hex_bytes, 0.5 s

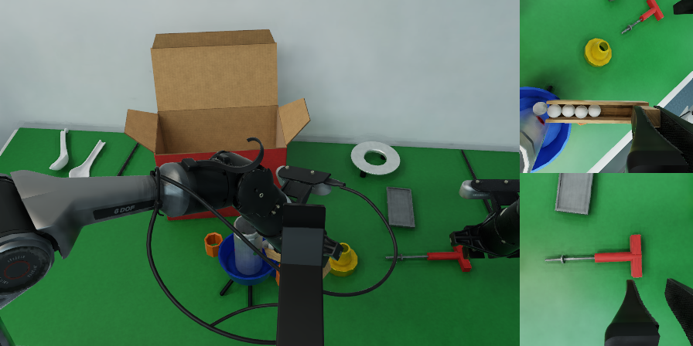R 377 674 491, 0 94 35, 100 -1 2, 35. L 86 593 422, 51 85 13, 73 -34 -60, 14. Camera 752, 0 70 71, 100 0 0

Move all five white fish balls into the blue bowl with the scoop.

800800800800800800A4983F7DD78A6E47E877AFF3
